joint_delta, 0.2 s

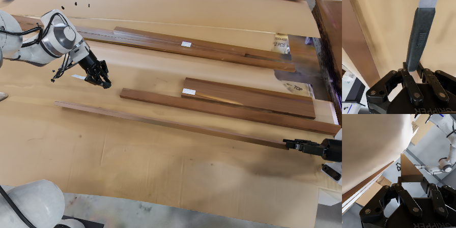R joints 83 -71 -119 -125 8 115 -76, 441 -350 109, 6 99 -13, -64 14 75, 49. L joints 39 42 -28 -96 -6 122 115, 623 412 73, -10 -44 -89, 99 -14 -5, 27. Camera 6 -20 812, 56 12 -82, 20 -98 -1

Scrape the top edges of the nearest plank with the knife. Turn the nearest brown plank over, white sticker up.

R508511498504512491534460 L492546503516483557486473
